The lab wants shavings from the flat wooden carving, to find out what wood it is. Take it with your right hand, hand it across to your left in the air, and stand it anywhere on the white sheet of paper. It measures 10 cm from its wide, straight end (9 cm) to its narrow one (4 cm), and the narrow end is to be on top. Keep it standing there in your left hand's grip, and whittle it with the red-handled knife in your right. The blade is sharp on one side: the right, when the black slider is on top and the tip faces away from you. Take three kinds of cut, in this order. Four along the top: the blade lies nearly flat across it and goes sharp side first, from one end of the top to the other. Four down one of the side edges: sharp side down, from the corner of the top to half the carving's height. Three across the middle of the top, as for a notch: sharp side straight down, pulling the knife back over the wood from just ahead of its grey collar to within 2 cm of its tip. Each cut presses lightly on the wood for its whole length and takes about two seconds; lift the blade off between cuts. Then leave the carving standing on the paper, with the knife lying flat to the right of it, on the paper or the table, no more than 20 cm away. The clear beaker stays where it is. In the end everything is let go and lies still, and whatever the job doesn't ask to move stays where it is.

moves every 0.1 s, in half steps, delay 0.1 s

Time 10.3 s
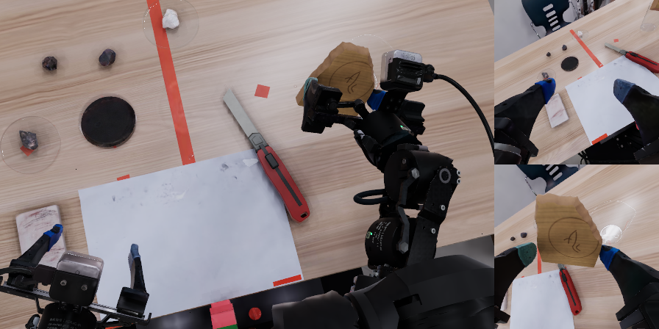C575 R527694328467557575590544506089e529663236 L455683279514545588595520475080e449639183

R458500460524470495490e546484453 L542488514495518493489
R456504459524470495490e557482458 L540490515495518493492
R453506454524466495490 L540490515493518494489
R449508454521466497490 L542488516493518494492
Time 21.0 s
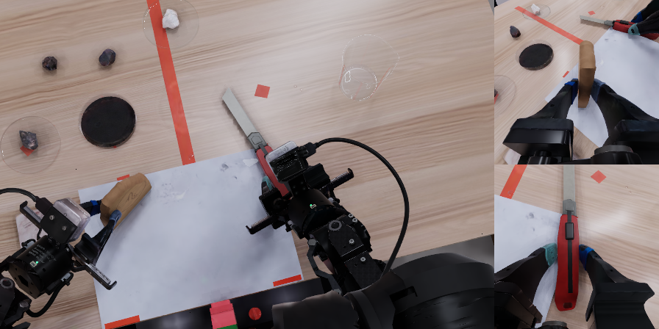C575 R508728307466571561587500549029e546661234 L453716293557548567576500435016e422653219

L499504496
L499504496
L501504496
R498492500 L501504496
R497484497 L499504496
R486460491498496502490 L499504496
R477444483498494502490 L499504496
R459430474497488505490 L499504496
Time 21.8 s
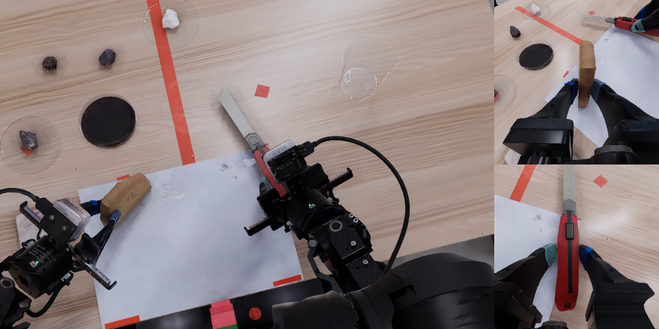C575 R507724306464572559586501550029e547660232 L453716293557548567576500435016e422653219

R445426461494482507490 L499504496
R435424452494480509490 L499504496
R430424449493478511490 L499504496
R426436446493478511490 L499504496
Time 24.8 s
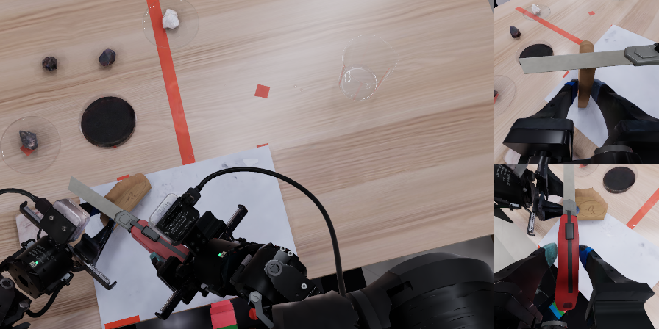C575 R469702276434570527557523579029e545659227 L453716293557548567576500435016e421653219

L501508496
L501508496
L499508496
L499508496
L501508496
L501508496
L501508496
L501508496
L501508496
L499508496
L499508496
R493504503500498498490 L501508496
R488506508501494496490 L501508496
R488508506 L499508496
R493510503 L501508496
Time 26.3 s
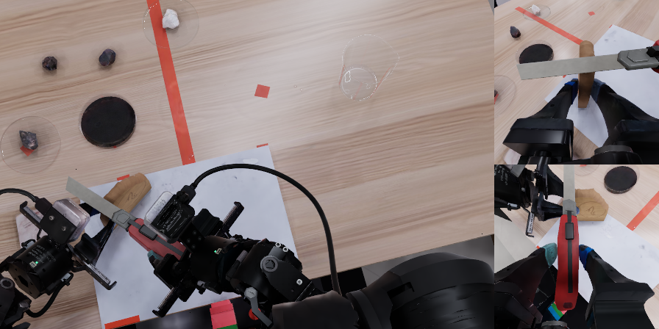C575 R468702277435571526556522580029e544660228 L453716293557547567576500435016e421653219

R497514495 L499508496
R496512499e509504514 L499508496
R502510500e512504517 L501508496
R511508507 L501508496
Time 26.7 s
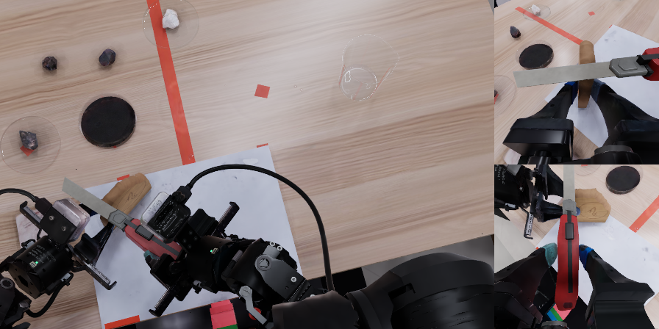C575 R467704277434571525555523580029e544660230 L453716293557547567576500435016e421653219

R512506509 L501508496
R512506509 L501508496
R512504509 L501508496
R512504509 L499508496
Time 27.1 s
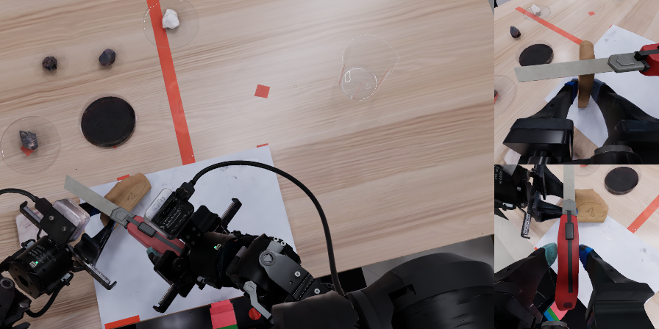C575 R468704278433570525554523581029e545661232 L453716293557547567576500435016e421653219

R512504511 L501508496
R514506511 L499508496
R514506511 L501508496
R512504509 L501508496
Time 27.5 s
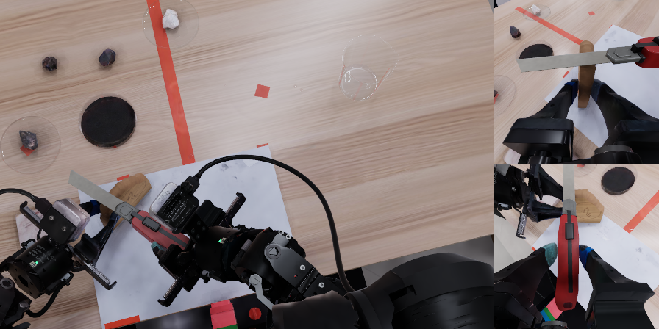C575 R469704280433570525554523581029e546661232 L453716293557547567576500435016e421653219

R512504509 L501508496
R514506509 L501508496
R514506511 L499508496
R514504511 L499508496
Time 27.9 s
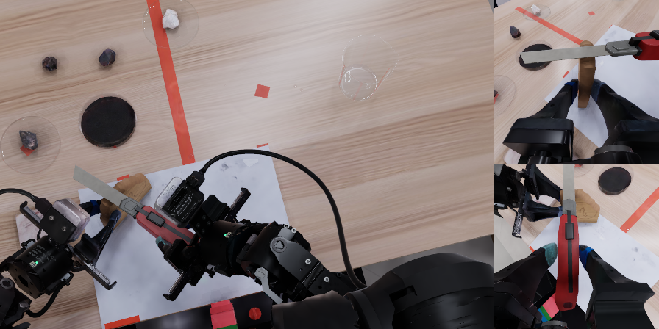C575 R470704282433570525554523581029e547661233 L453716293557547567576500435016e422653219

R514504509 L501508496
R512506509 L501508496
R512506511 L501508496
R512506509 L499508496
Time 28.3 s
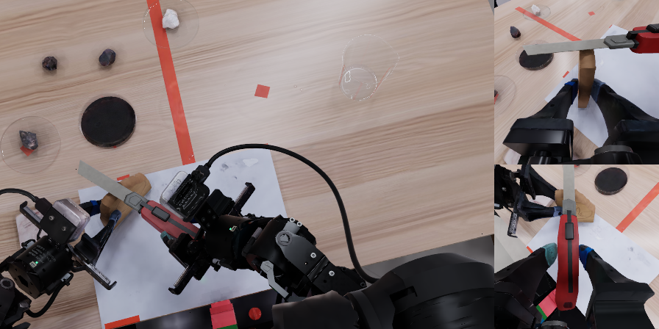C575 R472704283433570525554523581029e547661234 L453716293557547567576500435016e422653219

R511490507 L501508496
R507474504 L501508496
R486478480 L501508496
R465490457 L501508496
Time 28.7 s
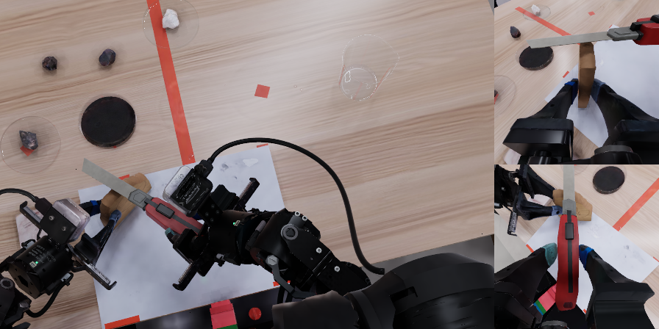C575 R473703284435572525555521581029e548661234 L453716293557547567576500435016e422653219

R467498458 L501508496
R478502472 L499508496
R487508485 L501508496
R487512485 L501508496
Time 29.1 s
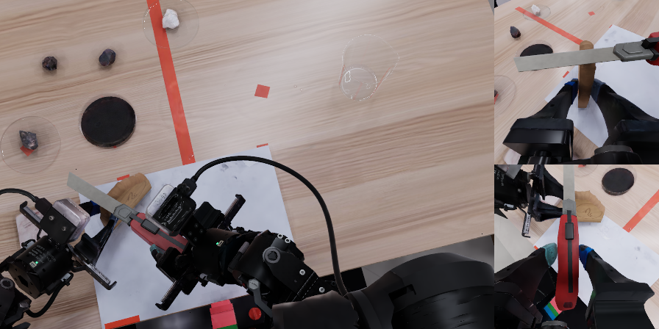C575 R469702278435571525555521581029e546661232 L453716293557547567576500435016e422653219

R492514490 L499508496
R499516496e506502510 L499508496
R500514498e506502512 L501508496
R506512501 L501508496
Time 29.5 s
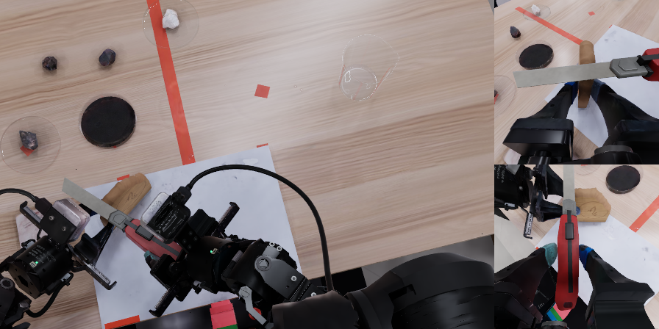C575 R467704277434571525555523580029e545661232 L453716293557547567576500435016e422653219

R511510507 L499508496
R513508507 L501508496
R515508507 L501508496
R514508509 L499508496
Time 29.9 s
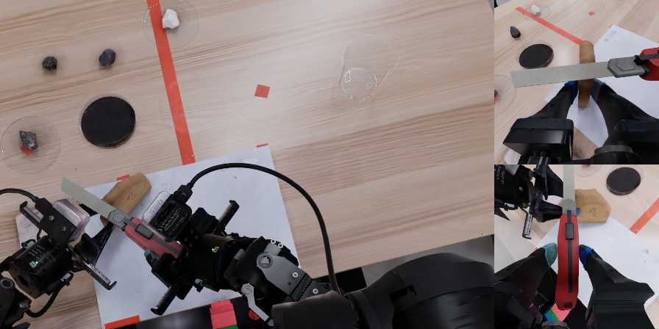C575 R467704277433570525554523581029e546661233 L453716293557547567576500435016e422653219

R516508512 L501508496
R516508510 L501508496
R516508510 L499508496
R516508510 L501508496
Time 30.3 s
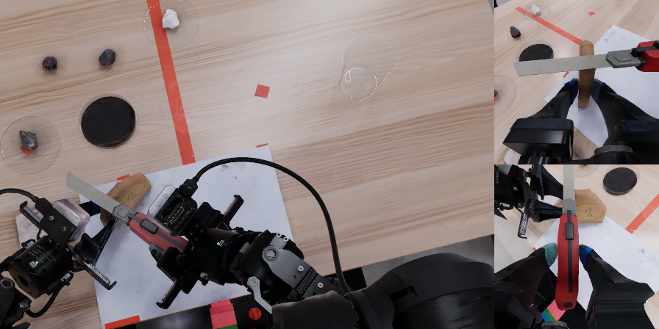C575 R468704279433570525554523581029e547661234 L453716293557547567576500435016e422653219

R516508512 L501508496
R516508510 L501508496
R514508509 L501508496
R516508510 L499508496
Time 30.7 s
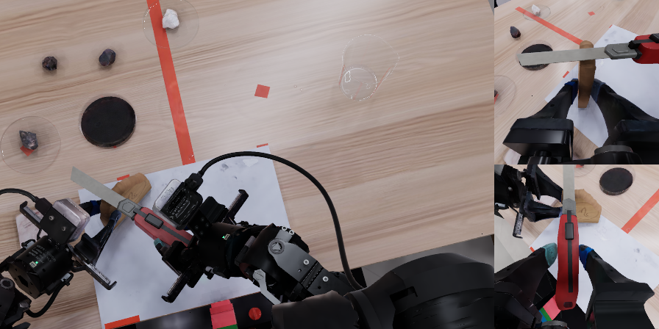C575 R470705281433570525554523581029e548661235 L453716293557547567576500435016e422653219

R516508510 L501508496
R516508510 L501508496
R516508510 L499508496
R516508512 L499508496
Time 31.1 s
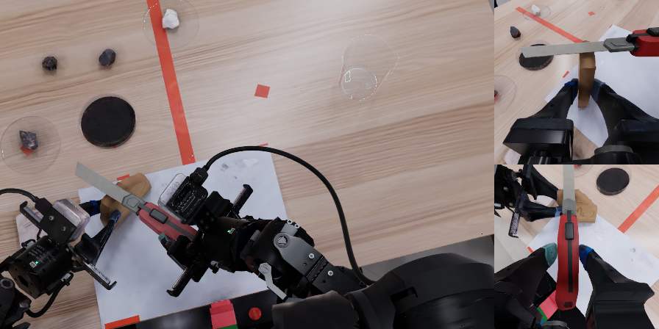C575 R471705283433570525554523581029e548661235 L453716293557547567576500435016e422653219

R514508509 L501508496
R513492507 L501508496
R509474504 L501508496
R505478503 L501508496
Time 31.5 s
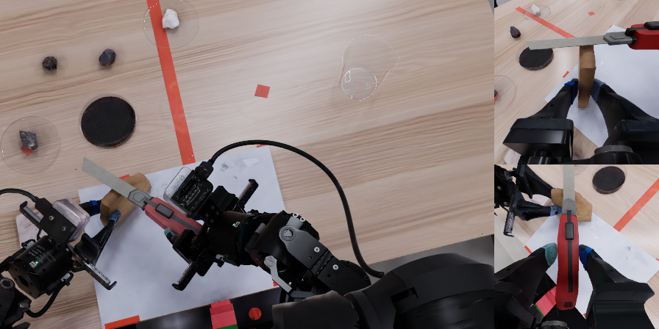C575 R473704284434571524554523581029e549661236 L453716293557547567576500435016e422653219

R502488502 L501508496
L499508496
L501508496
L501508496
L501508496
L501508496
L501508496
L499508496
L499508496
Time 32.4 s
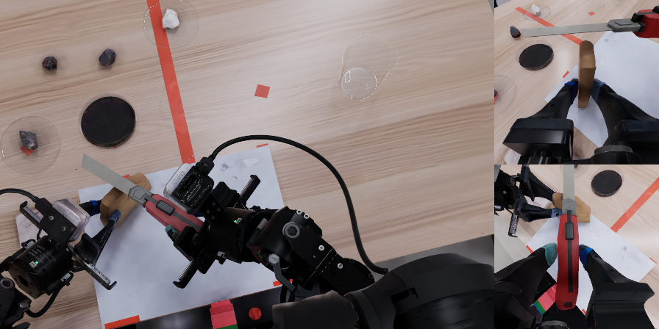C575 R474702285434571525554522581029e549661236 L453716293557547567576500435016e422653219

L501508496
L501508496
L501508496
R481498477498500498490 L499508496
R461496454497500497490 L499508496
R461492456 L501508496
R476498472 L501508496
R484504482 L501508496
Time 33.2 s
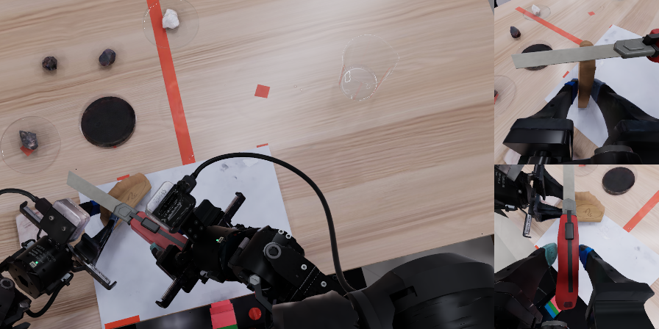C575 R469702279435572524555522581029e547661234 L453716293557547567576500435016e422653219

R484510482 L499508496
R490512490 L501508496
R497514497 L501508496
R495514497 L501508496
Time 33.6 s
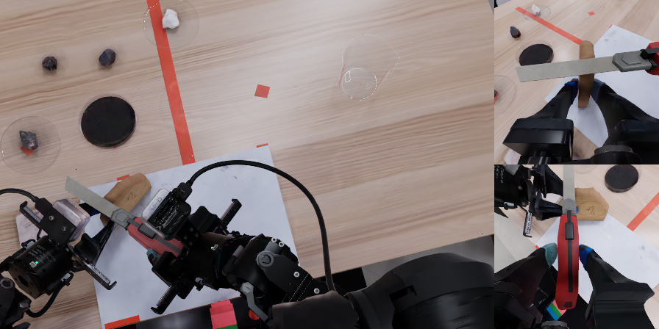C575 R468703277436573524555522580029e546661233 L453716293557547567576500435016e422653220

R498508502 L501508496
R503506503 L501508496
R505504505 L501508496
R507504506 L501508496
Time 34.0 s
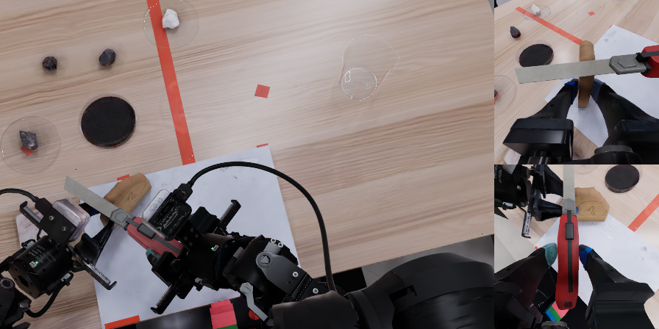C575 R467704277435572525555523580029e546661233 L453716293557547567576500435016e422653220

R508506508 L501508496
R510506509 L499508496
R510504510 L499508496
R510504510 L501508496
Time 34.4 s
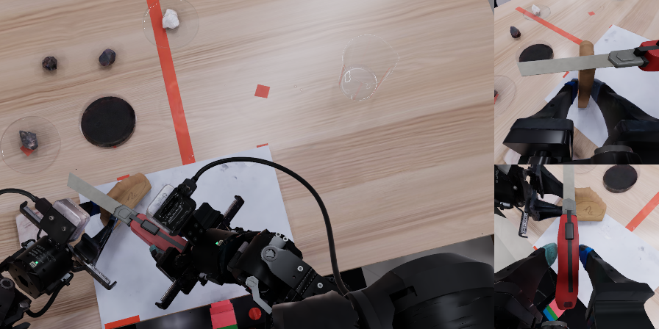C575 R469704279434571524555523580029e546661234 L453716293557547567576500435016e422653220

R510504510 L501508496
R510506509 L501508496
R510506509 L501508496
R510506509 L501508496
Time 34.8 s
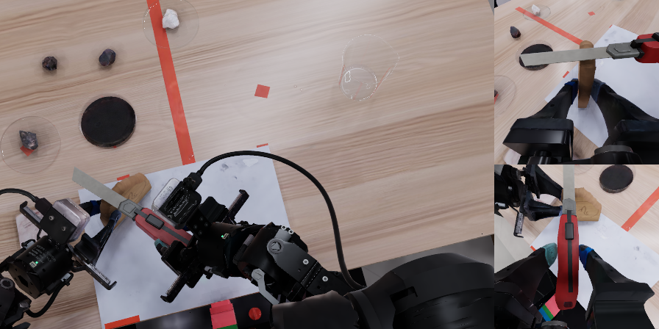C575 R470704281434571524555523580029e547661235 L453716293557547567576500435016e422653220

R510506509 L499508496
R510506510 L501508496
R510506510 L501508496
R510506509 L501508496
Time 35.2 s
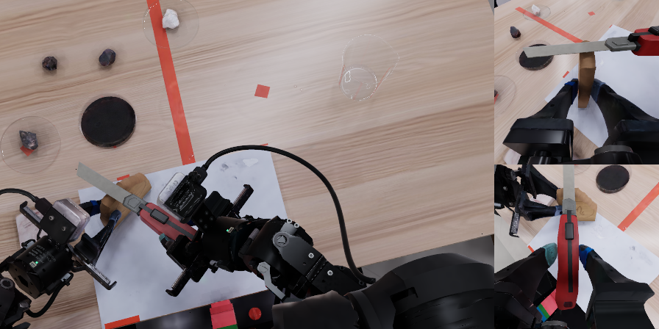C575 R472704283434571524555523580029e548661235 L453716293557547567576500435016e422653220

R510506509 L501508496
R510506509 L501508496
R509490506 L501508496
R503474503 L501508496
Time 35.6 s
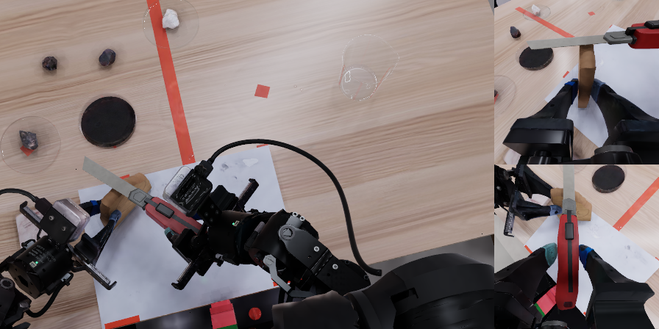C575 R473704284435572524555523580029e549661236 L453716293557547567576500435016e422653220

R480478479 L499508496
R459490456 L501508496
R463496457 L501508496
R474500471 L499508496
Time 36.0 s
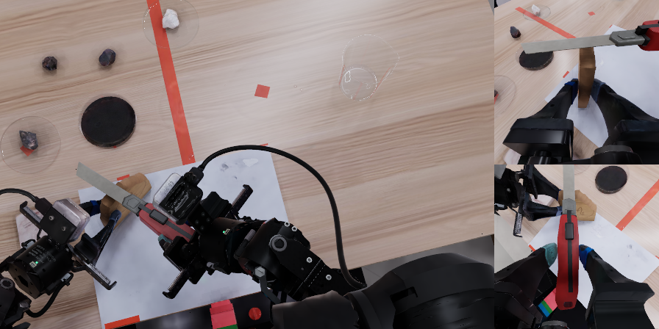C575 R470702280436573524555522580029e547661235 L453716293557547567576500435016e422653220

R483506484 L501508496
R483510486 L501508496
R490516490 L499508496
R495516495 L501508496
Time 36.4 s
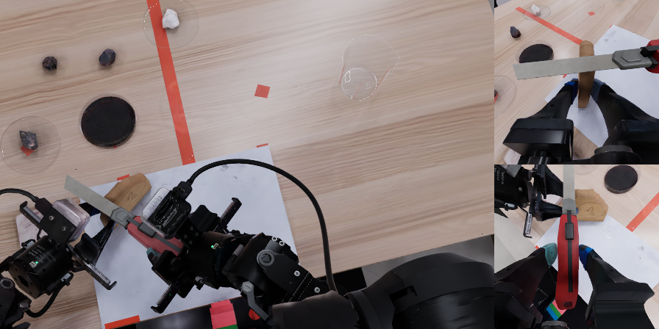C575 R468703278436573524555522580029e546661233 L453716293557547567576500435016e422653220

R495516495 L501508496
R500512498 L501508496
R503508503 L501508496
R507508504e507502514 L499508496
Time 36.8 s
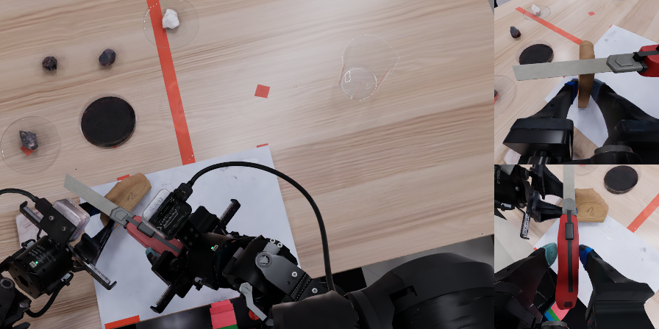C575 R467704278434571526555522580029e546661233 L453716293557547567576500435016e422653220

R510508502e509502514 L499508496
R513510507 L501508496
R511508507 L501508496
R513508507 L501508496
